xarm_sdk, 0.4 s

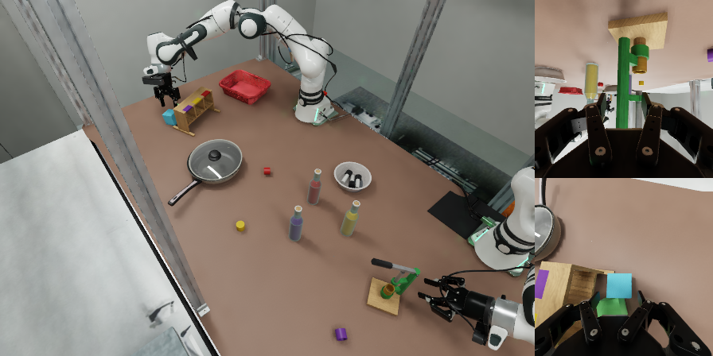R 605 -949 88, 17 30 -94, 50 -84 -18, 80. L 410 443 145, 23 -86 -46, 96 27 -3, 51. Camera 1019 443 1100, -39 -52 -76, -80 61 0
right.set_servo_cartesian([605.4, -949.3, 88.4, -169.0, -17.1, 27.6])
right.set_gripper_position(772)
left.set_servo_cartesian([410.2, 443.4, 145.2, -176.5, 62.4, 108.7])
left.set_gripper_position(489)

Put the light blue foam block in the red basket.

right.set_servo_cartesian([610.5, -943.5, 67.9, -169.3, -17.3, 27.5])
right.set_gripper_position(770)
left.set_servo_cartesian([410.2, 443.2, 145.2, -176.6, 62.4, 108.5])
left.set_gripper_position(484)
